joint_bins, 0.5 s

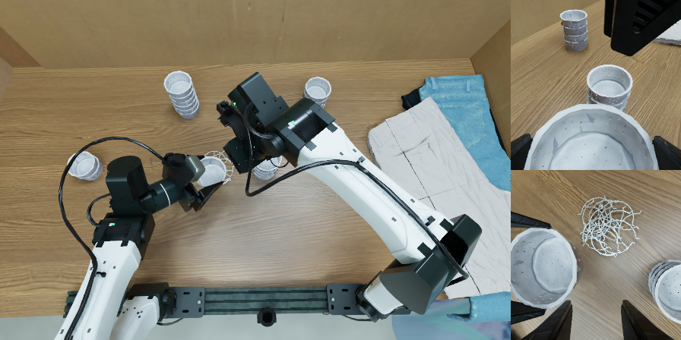R joints 41 105 101 -61 -13 6, 312 60 235, 17 43 -89, 63 -74 -24, 31. L joints 1 62 30 -4 50 29, 287 128 194, 54 -75 -38, -81 -58 -1, 75. Camera 75 32 801, 33 -2 -94, -2 -100 1

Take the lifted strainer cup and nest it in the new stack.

128 128 128 128 127 128 91 115 125 127 132 116 119 169
